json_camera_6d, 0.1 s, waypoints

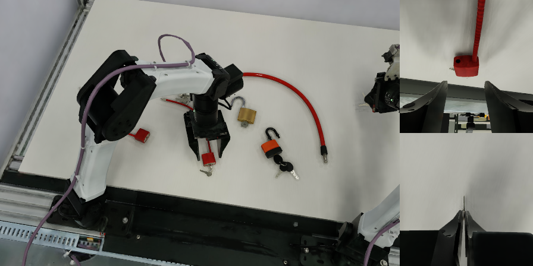R 471 -99 968, -16 -39 91, 98 -15 11, 2. L 23 51 917, 1 65 76, 98 -14 11, 50. Camera 867, 1 -49 -87
{"right": {"position": [0.471, -0.099, 0.968], "rotation": [-0.090, -0.911, -0.403, 0.983, -0.146, 0.111], "gripper": 0.002}, "left": {"position": [0.023, 0.051, 0.917], "rotation": [-0.183, -0.745, 0.642, 0.983, -0.145, 0.112], "gripper": 0.050}}

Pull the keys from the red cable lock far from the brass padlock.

{"right": {"position": [0.512, -0.089, 1.012], "rotation": [-0.096, -0.904, -0.417, 0.981, -0.157, 0.115], "gripper": 0.000}, "left": {"position": [0.023, 0.050, 0.918], "rotation": [-0.183, -0.745, 0.642, 0.983, -0.145, 0.112], "gripper": 0.051}}
